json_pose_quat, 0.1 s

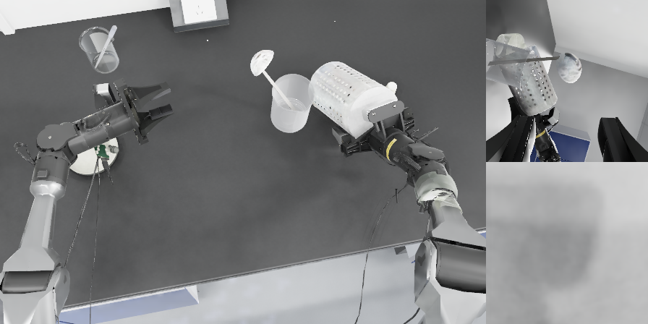R 514 -398 86, 78 19 -59, 24 -97 1, 99. L 575 9 209, 31 -95 -4, 23 3 97, 42. Camera 98 -55 990, 38 -7 -92, -19 -98 0
{"right": {"position": [0.514, -0.398, 0.086], "rotation": [0.049, -0.886, -0.111, -0.448], "gripper": 0.099}, "left": {"position": [0.575, 0.009, 0.209], "rotation": [0.691, 0.695, 0.194, 0.027], "gripper": 0.042}}

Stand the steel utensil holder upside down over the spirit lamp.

{"right": {"position": [0.511, -0.399, 0.079], "rotation": [0.048, -0.890, -0.105, -0.442]}}
